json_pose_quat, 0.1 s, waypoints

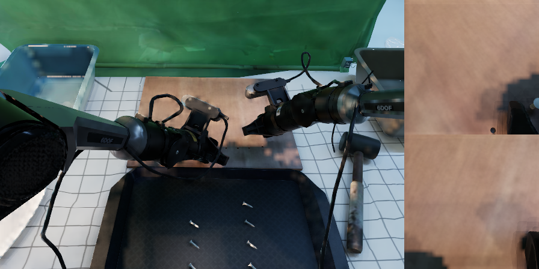R 482 -114 29, 54 19 -82, 35 -94 1, 0. L 425 14 26, 58 -38 -72, -56 -83 -1, 18. Camera 0 47 531, 67 -3 -74, -1 -100 3
{"right": {"position": [0.482, -0.114, 0.029], "rotation": [0.048, -0.938, -0.171, -0.298], "gripper": 0.000}, "left": {"position": [0.425, 0.014, 0.026], "rotation": [0.106, 0.886, -0.271, 0.362], "gripper": 0.018}}

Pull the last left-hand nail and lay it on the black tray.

{"right": {"position": [0.483, -0.114, 0.030], "rotation": [0.048, -0.937, -0.176, -0.298]}, "left": {"position": [0.429, 0.007, 0.028], "rotation": [0.109, 0.881, -0.270, 0.372], "gripper": 0.019}}
